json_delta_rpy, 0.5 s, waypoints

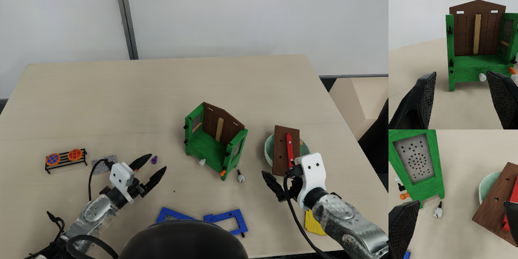R 324 -221 141, 85 33 -41, 34 -94 -4, 80. L 352 78 125, 72 -69 9, -69 -73 -1, 50. Camera 19 2 671, 63 -3 -78, -2 -100 2

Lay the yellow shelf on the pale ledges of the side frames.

{"right": {"position": {"x": -100.5, "y": -98.6, "z": -98.2}, "rotation": {"roll": -3.7, "pitch": 4.9, "yaw": -34.5}, "grip": 0.99}, "left": {"position": {"x": 0.0, "y": 0.2, "z": -0.1}, "grip": 0.61}}
